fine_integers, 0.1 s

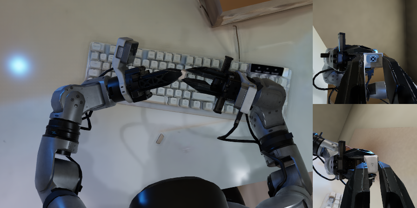R 271 -65 182, 29 86 41, 79 -46 40, 13. L 279 -44 182, -1 -94 34, -28 33 90, 21. Camera 107 27 953, 16 -3 -99, -18 -98 0
27092,-6464,18239,-9409,-10732,-20346,1260,27858,-4394,18243,12148,-1801,2383,2079

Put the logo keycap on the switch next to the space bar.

27096,-6446,18283,-9410,-10725,-20347,452,27857,-4392,18248,12162,-1804,2383,3370
